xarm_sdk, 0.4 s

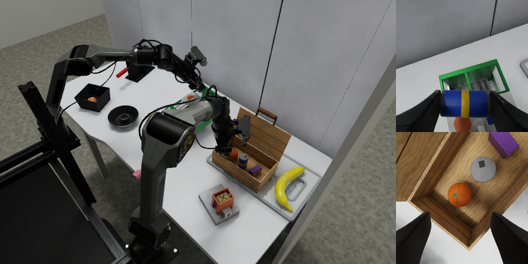R 393 -227 109, 32 -7 -94, -76 -62 -21, 69. L 490 22 198, 65 -11 -75, -29 -95 -12, 57. Camera -122 -603 836, 48 49 -73, 72 -70 0
right.set_servo_cartesian([393.2, -226.6, 109.0, -167.5, -14.7, -53.8])
right.set_gripper_position(587)
left.set_servo_cartesian([490.0, 22.3, 197.8, -171.3, -40.5, -22.9])
left.set_gripper_position(486)

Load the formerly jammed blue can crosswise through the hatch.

right.set_servo_cartesian([406.6, -230.7, 100.2, -169.6, -17.5, -52.1])
right.set_gripper_position(592)
left.set_servo_cartesian([509.2, -4.0, 182.7, -176.2, -46.6, -10.2])
left.set_gripper_position(435)
